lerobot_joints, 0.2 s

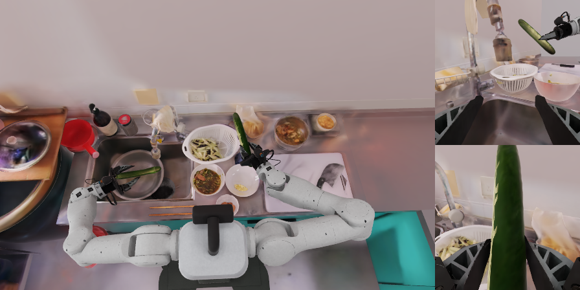R joints -129 13 101 -134 84 -13 -25, 459 -161 448, 87 41 -28, 42 -91 -2, 39. L joints 90 -18 -61 -60 -85 -36 -84, 373 373 354, 50 -87 -4, -87 -50 -4, 70. Camera -96 -3 1537, 45 -2 -89, -4 -100 1
{"right_j1.pos": -129.2, "right_j2.pos": 12.7, "right_j3.pos": 101.2, "right_j4.pos": -134.3, "right_j5.pos": 83.8, "right_j6.pos": -12.6, "right_j7.pos": -25.4, "right_grip.pos": 47, "left_j1.pos": 89.6, "left_j2.pos": -18.1, "left_j3.pos": -60.8, "left_j4.pos": -59.9, "left_j5.pos": -85.0, "left_j6.pos": -35.5, "left_j7.pos": -83.5, "left_grip.pos": 85}

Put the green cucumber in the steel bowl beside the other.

{"right_j1.pos": -135.7, "right_j2.pos": 20.1, "right_j3.pos": 106.7, "right_j4.pos": -134.7, "right_j5.pos": 82.8, "right_j6.pos": -19.2, "right_j7.pos": -20.1, "right_grip.pos": 0, "left_j1.pos": 105.7, "left_j2.pos": -13.8, "left_j3.pos": -64.6, "left_j4.pos": -76.8, "left_j5.pos": -97.2, "left_j6.pos": -45.4, "left_j7.pos": -78.8, "left_grip.pos": 85}
